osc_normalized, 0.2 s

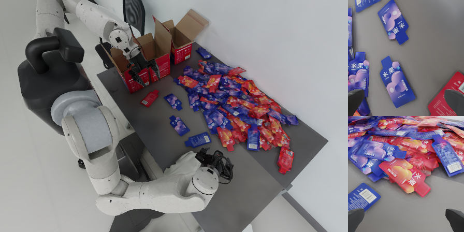R 353 -409 128, 75 31 -58, 37 -93 -1, 82. L 332 74 187, 20 -44 -88, -79 46 -41, 82. Camera 48 -517 837, 32 45 -83, 81 -59 0

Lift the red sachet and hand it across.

[0.000, 0.000, 0.000, 0.000, 0.000, 0.000, -1.00, -0.084, 0.075, -0.315, 0.356, 0.004, -0.397, -1.00]
